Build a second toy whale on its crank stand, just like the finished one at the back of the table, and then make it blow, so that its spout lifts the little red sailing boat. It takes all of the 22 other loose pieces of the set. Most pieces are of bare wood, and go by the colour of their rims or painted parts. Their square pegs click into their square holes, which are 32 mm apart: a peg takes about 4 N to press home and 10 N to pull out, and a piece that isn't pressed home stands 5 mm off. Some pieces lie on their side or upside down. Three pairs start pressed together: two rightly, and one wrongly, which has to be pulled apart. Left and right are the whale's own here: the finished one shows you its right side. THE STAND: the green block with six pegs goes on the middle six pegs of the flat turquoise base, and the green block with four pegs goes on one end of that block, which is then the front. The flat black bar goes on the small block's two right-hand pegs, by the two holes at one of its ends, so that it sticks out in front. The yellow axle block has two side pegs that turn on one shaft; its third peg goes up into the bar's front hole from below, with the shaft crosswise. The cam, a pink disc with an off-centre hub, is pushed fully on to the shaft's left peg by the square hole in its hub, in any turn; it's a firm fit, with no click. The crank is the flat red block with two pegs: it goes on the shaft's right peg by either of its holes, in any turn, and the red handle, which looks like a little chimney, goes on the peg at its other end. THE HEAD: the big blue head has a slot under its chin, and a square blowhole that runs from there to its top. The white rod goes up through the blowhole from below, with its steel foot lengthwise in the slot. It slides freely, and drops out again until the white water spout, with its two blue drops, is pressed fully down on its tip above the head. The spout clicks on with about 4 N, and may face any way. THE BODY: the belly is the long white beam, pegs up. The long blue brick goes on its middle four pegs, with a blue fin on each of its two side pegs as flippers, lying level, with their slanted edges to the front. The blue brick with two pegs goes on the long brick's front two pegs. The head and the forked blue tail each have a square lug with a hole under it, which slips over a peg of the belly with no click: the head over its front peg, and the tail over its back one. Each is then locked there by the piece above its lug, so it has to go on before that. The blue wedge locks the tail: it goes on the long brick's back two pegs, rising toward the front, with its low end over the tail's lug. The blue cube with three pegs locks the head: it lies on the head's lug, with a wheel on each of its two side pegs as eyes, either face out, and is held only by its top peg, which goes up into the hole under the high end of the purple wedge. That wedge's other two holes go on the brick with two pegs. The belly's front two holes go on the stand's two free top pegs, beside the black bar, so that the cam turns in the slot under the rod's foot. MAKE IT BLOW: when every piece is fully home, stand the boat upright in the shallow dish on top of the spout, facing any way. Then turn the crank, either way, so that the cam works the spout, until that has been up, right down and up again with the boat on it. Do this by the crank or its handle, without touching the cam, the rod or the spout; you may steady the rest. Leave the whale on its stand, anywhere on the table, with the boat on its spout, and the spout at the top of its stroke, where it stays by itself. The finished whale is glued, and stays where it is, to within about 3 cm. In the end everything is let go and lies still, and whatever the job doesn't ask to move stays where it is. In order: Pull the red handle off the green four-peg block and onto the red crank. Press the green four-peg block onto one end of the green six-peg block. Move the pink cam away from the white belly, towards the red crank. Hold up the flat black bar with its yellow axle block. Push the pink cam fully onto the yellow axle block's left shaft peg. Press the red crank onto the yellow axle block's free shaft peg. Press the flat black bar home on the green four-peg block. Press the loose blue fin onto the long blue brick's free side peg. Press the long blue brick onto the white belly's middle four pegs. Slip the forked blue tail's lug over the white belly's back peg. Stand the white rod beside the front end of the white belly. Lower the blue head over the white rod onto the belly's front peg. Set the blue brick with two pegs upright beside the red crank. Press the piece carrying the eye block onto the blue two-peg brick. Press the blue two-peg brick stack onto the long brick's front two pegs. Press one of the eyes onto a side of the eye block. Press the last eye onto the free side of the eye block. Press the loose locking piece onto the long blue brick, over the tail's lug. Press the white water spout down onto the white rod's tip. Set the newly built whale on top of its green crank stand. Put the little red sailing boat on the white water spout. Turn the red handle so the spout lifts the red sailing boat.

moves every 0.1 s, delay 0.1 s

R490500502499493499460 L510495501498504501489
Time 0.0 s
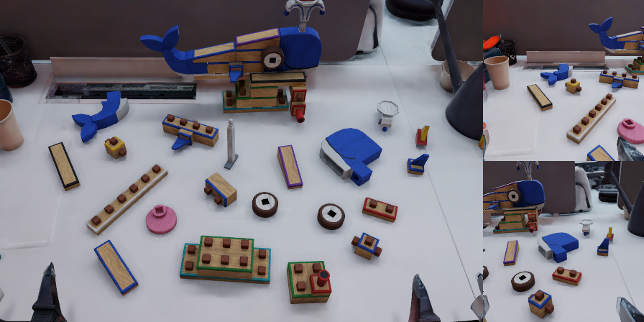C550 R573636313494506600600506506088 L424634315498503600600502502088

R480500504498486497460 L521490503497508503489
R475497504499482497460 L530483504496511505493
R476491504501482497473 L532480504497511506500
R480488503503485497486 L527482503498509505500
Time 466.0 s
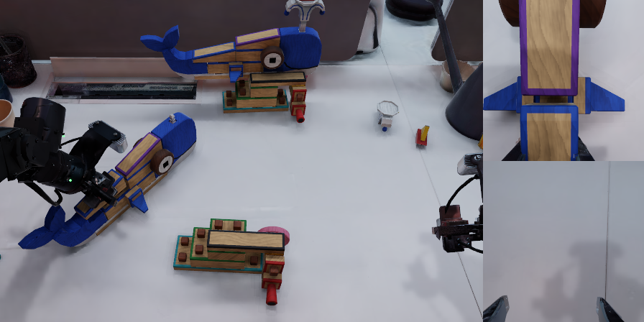C550 R585638336494582557600501510060 L440659366531587539579499439031

L501500502501500500490
L502501503502501500490
L502501502
hold
L500501500
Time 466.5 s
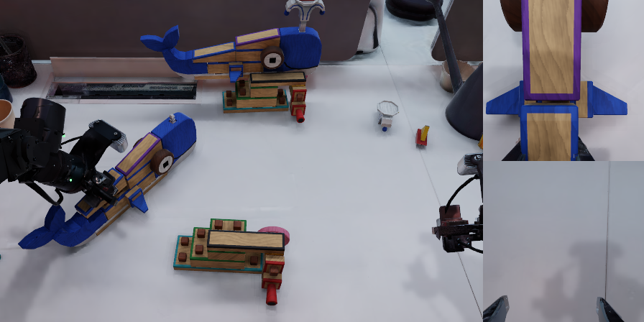C550 R585638336494582557600501510060 L440659367531586540579500438031

L500502500
L500503500
L500503500
L500504500
L500504500
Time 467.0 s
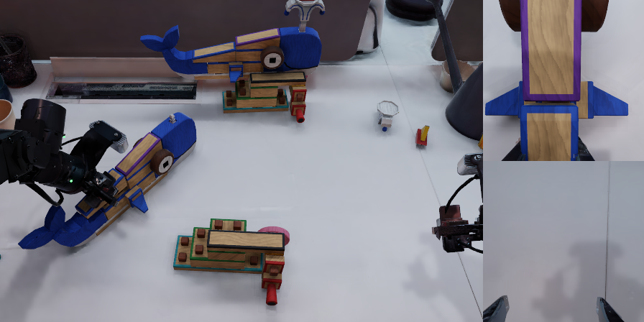C550 R585638336494582557600501510060 L440660367531586541579500438031

L500505500
L500505500
L500505501
L500506500
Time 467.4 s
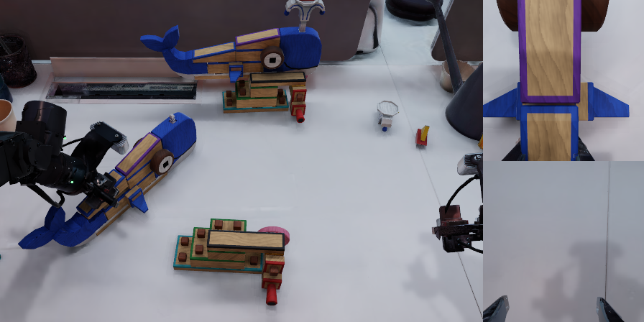C550 R585638336494582557600501510060 L440661367532586540578500438031

L499504500
L499502500
L499502500
L499502500
L499502500
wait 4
L497513493496499502490
L496526486492499503490
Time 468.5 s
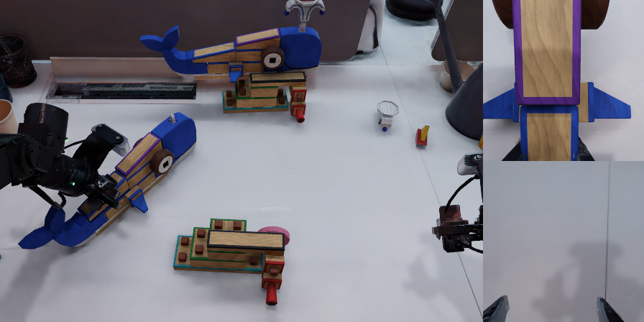C550 R585638336494582557600501510060 L440662367532586540578500438031

L494535479488499504490
L492541473484498506490
L492537474485498506490
L492535476486498506490
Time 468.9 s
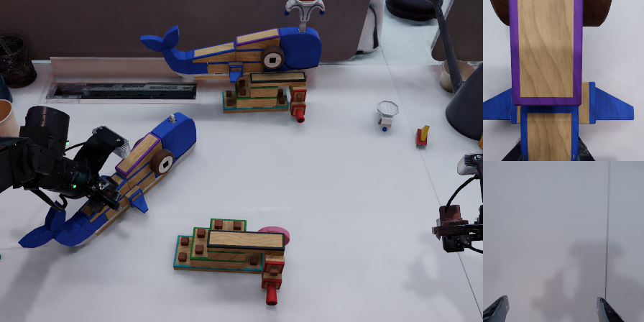C550 R585638336494582557600501510060 L440663367532586540579500438031

L494523484490499504490
L496513491495500503490
L498505496498500502490
L500496502501501501490
L500498501
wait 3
L500499500500500501514
L500500500500500501509
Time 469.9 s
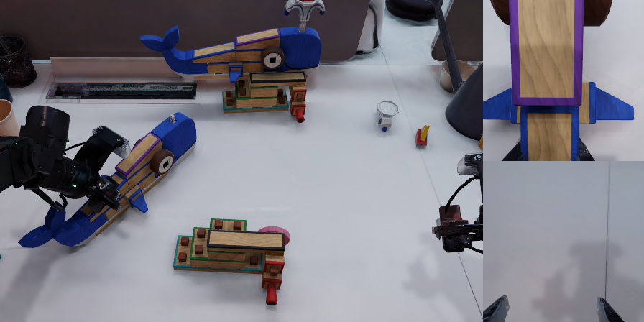C550 R585638336494582557600501510060 L440663367531586540579501438033

L500500500500500500506
hold
hold
hold
R500504510502501499476 L498489495
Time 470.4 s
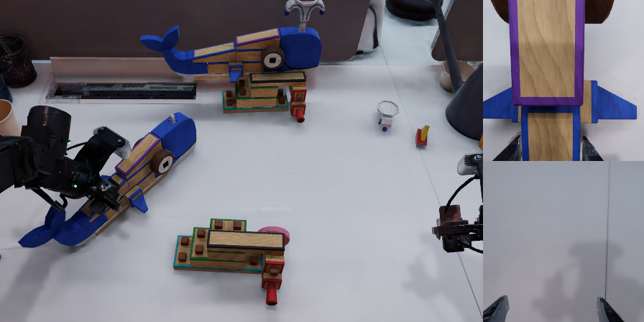C550 R585638336494582557600501510060 L440663367530586540578501438040

R500507520505502499476 L494480491
R500510531507503498486 L493468490501496498500
R501511535509504497500 L493461491502491498500
R501510532508503497500 L495465492502490498500
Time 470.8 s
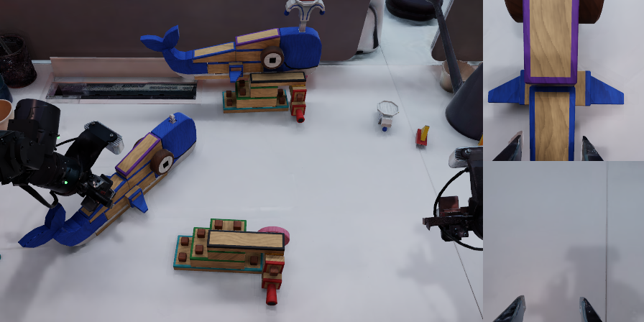C550 R584641345496578563600498508037 L438654364530586542581500441040

R501509532509504497500 L492468491501488499500
R501510536510504498500 L489468488501486499500
R500511537510504498500 L488467487501486500500
R501510537510505498500 L482477482502486500500
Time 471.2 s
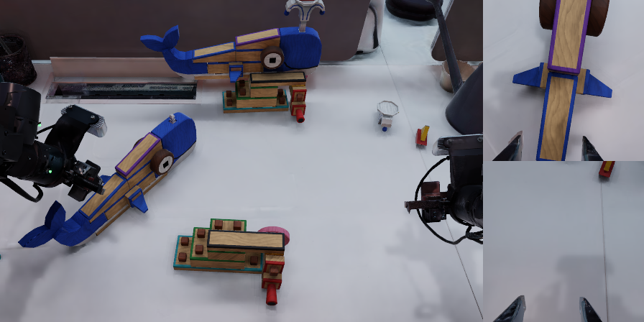C550 R584646357501571570600495504037 L435641360525584548589501454040

R501509537511505498500 L476489475501485499500
R501508537511505499500 L472495472501485499500
R501506539512505499500 L473496473502486500500
R501505540513505499500 L474497474502486500500
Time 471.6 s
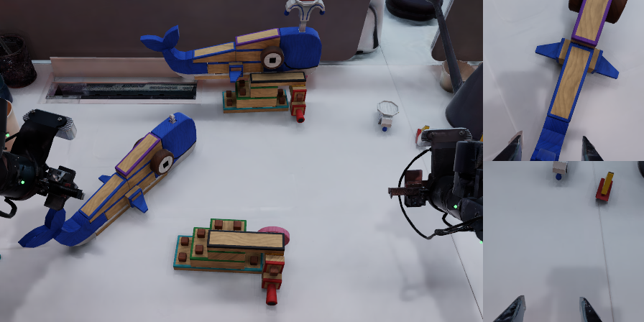C550 R584652370505563577600493499037 L426638350517584552595500469040

R501506538512504499500 L475499476502487500500
R501505537512504500500 L478499480502488500500
R501505539513505500500 L481499483502490500500
R500505537513505500500 L484499486502491500500
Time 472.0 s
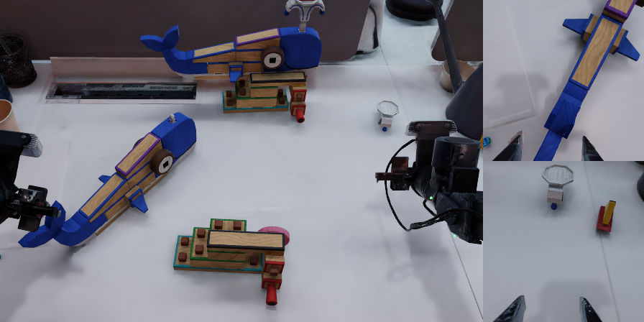C550 R584657384509553584600493494037 L419638341510583555599500483040

R500505537513505500500 L486500488502493501500
R500504538513504501500 L488500490502494501500
R501504536512504501500 L489500491501494500500
R501505535512505502500 L492499496501496500500
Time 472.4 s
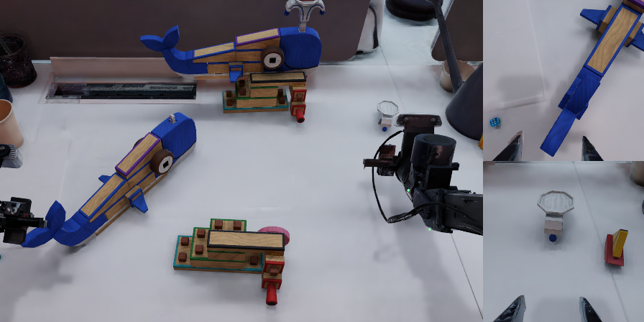C550 R583662398512542590599495489037 L415638336506582557600500490040

R501504534512505502500 L496500499
R501503530511504502500
R501499517507502501500
R501497514506502501500
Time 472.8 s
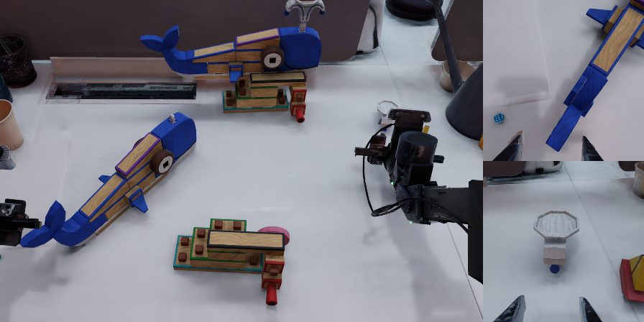C550 R583666408515533593599498485037 L414638336505582557600500491040

R501497516507502501500
R502500515506503501500
R501501512505502501500
R501498508504502501500
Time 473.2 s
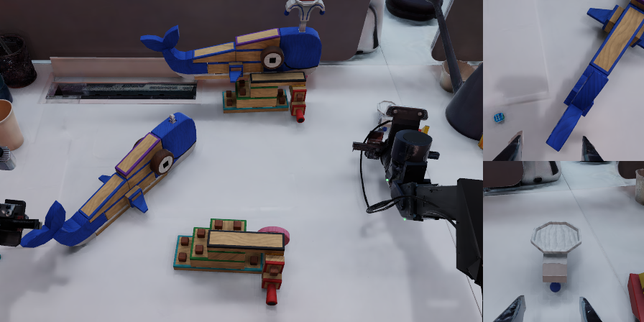C550 R583667414516528595599500483037 L414638336505582557600500492040

R501496507503501500500
R501497507
R502498508
R502501507
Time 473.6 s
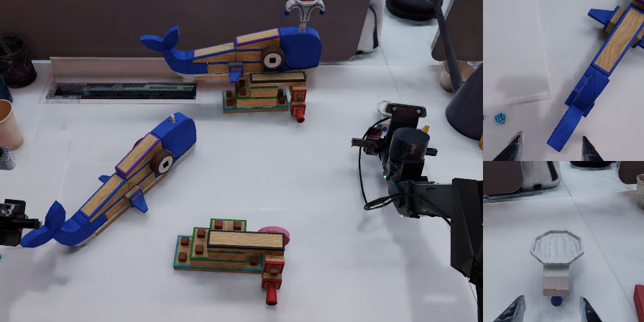C550 R584667417517525595599500483037 L414638336505582557600500492040

R502501506
R502501504
R501500502
R501499500
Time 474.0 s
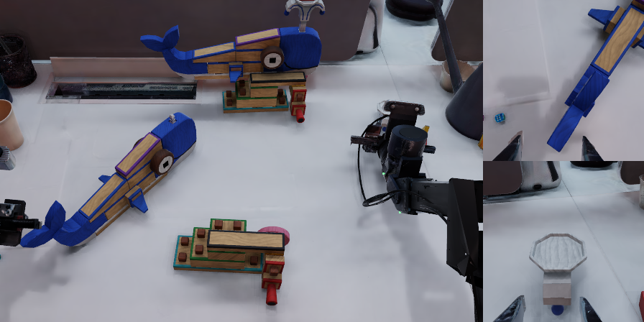C550 R584667418517526595598500483037 L414638336504582557600500492040

hold
R501498500
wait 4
R502501508
R503503514
R504506515
R504508512
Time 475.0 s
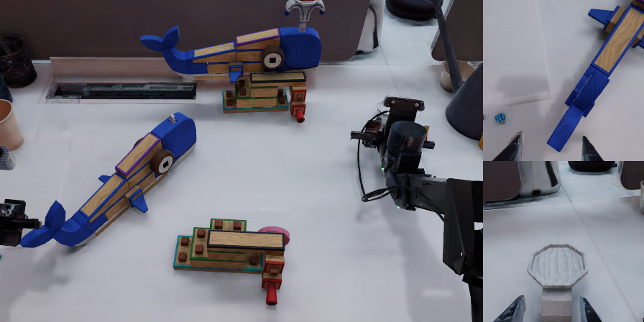C550 R585667422517524595598500482037 L414638336504582557600500492040

R502506509
R501504508
R501504507
R501505507
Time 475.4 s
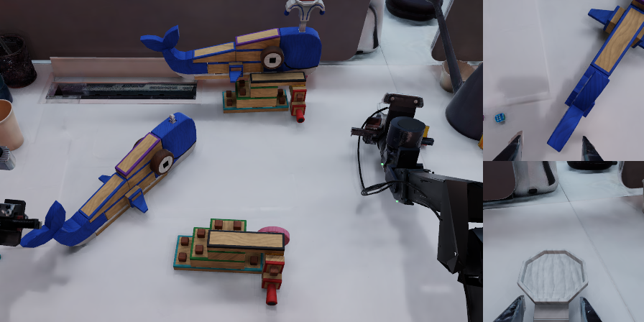C550 R586668426518525595598500481037 L414638336504582557600500492040

R501505507
R501504506500500501500
R500503504
R500502502
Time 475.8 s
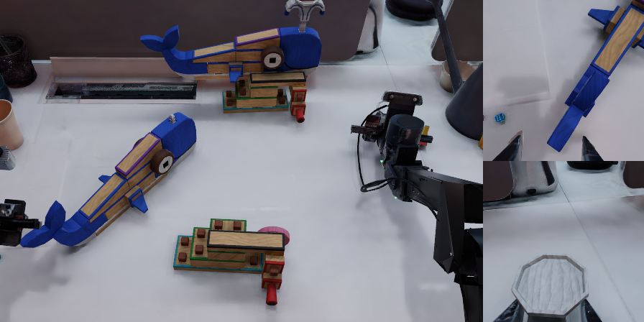C550 R586669428518525595598500481037 L414638336504582557600500492040

hold
hold
hold
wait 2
R500501500499500500473
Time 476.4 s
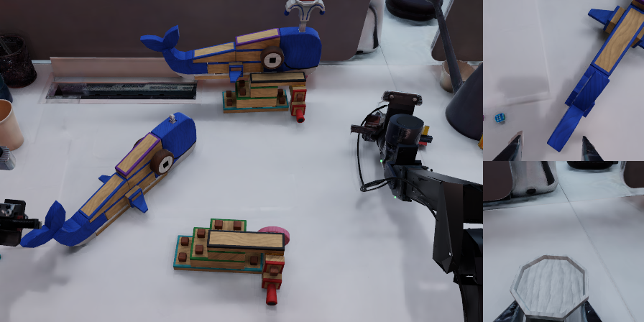C550 R586669428518525595598501481037 L414638336504582557600500492040

R500501500499500500473
R500501500500500500484
R499500500500500500488
R500500500500500500488
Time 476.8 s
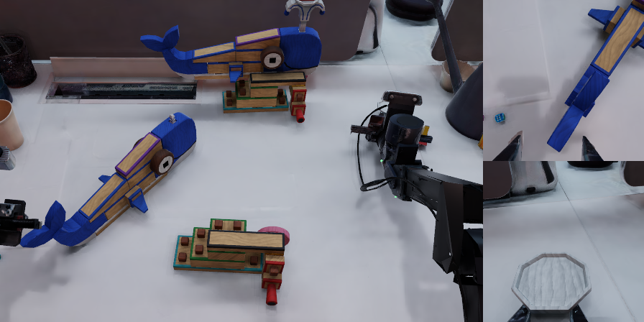C550 R586670428518525595598501481022 L414638336504582557600500492040

R500500500500500500488
R499489499
R498477499
R487470497501496500490
R476463495502493500490
R473469495502492500490
